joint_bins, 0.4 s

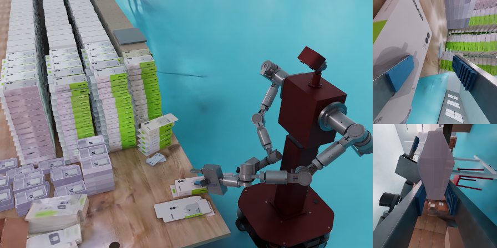R joints 128 -107 -30 47 125 77 -144, 410 42 -4, 92 37 12, 14 -2 -99, 27. L joints -138 -95 133 -42 -84 30 -27, 630 22 74, 49 -79 -37, 20 -31 93, 63. Torso joints 23. Base. Head 0 54. Camera 1168 1294 1339, -30 -77 -56, -93 36 0

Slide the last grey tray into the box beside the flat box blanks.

127 123 128 121 129 125 129 77 128 127 127 129 128 128 130 220 128 128 128 128 128 128
